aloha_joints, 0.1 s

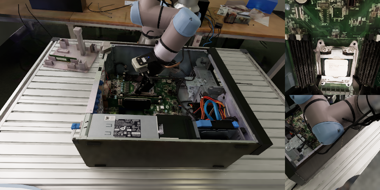R joints 74 -90 146 -153 -114 73, 335 -72 39, -3 -43 -90, 100 1 -4, 63. Camera 818 -98 504, -68 7 -73, 2 100 8
[1.294, -1.569, 2.552, -2.671, -1.989, 1.270, 0.72]

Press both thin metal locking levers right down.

[1.294, -1.602, 2.543, -2.627, -1.988, 1.270, 0.72]
